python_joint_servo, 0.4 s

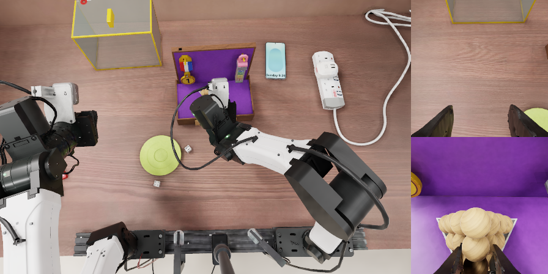R joints 44 111 57 11 32 25, 404 4 81, 81 3 -58, 4 -100 0, 19. L joints 17 58 51 -40 12 12, 295 314 228, 70 2 -72, 4 -100 0, 44. Camera 63 33 785, 30 0 -95, -1 -100 -1
right.servo_j([0.762, 1.942, 0.997, 0.191, 0.560, 0.443])
right.gripper.move(0.019)
left.servo_j([0.292, 1.017, 0.891, -0.689, 0.204, 0.212])
left.gripper.move(0.044)

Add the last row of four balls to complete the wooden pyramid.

right.servo_j([0.764, 1.942, 0.993, 0.192, 0.564, 0.444])
right.gripper.move(0.046)
